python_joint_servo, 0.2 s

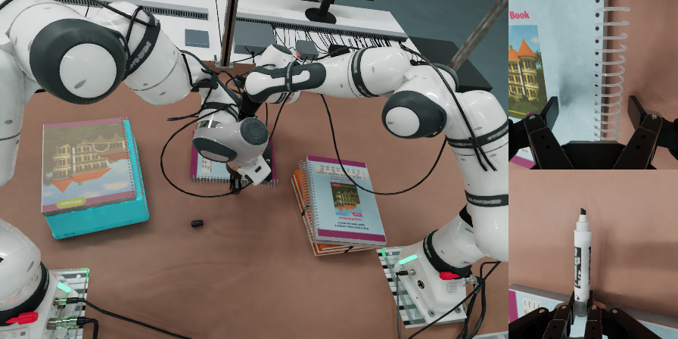R joints 44 53 -5 -79 30 138 23, 557 6 23, -3 32 -95, -8 -95 -31, 16. L joints -33 34 -24 -119 59 148 -10, 344 27 16, 30 -2 -95, -95 8 -30, 79. Camera -251 201 865, 58 -23 -78, -14 -97 18
right.servo_j([0.766, 0.918, -0.094, -1.382, 0.530, 2.412, 0.393])
right.gripper.move(0.016)
left.servo_j([-0.578, 0.586, -0.412, -2.073, 1.023, 2.591, -0.181])
left.gripper.move(0.079)

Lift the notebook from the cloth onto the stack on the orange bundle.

right.servo_j([0.792, 0.861, -0.091, -1.488, 0.539, 2.465, 0.394])
right.gripper.move(0.000)
left.servo_j([-0.573, 0.607, -0.408, -2.044, 1.020, 2.586, -0.160])
left.gripper.move(0.078)
